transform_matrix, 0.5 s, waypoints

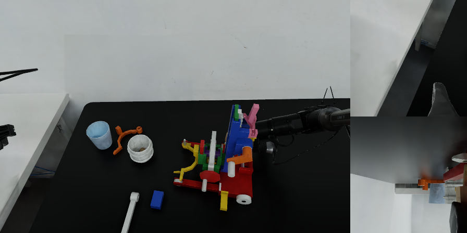R 450 -139 69, 18 87 -46, -98 20 -1, 13. L 284 412 292, 56 24 -79, 38 -93 -1, 37. Camera 20 25 635, 68 3 -73, -1 -100 -4
right matrix: -0.082 -0.981 0.178 0.450 -0.457 0.196 0.867 -0.139 -0.886 -0.010 -0.464 0.069; gripper: 0.013
left matrix: 0.739 0.375 0.560 0.284 0.293 -0.927 0.235 0.412 0.607 -0.010 -0.794 0.292; gripper: 0.037

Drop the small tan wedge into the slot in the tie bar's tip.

right matrix: -0.079 -0.981 0.180 0.451 -0.460 0.196 0.866 -0.140 -0.885 -0.015 -0.466 0.063; gripper: 0.000
left gripper: 0.036
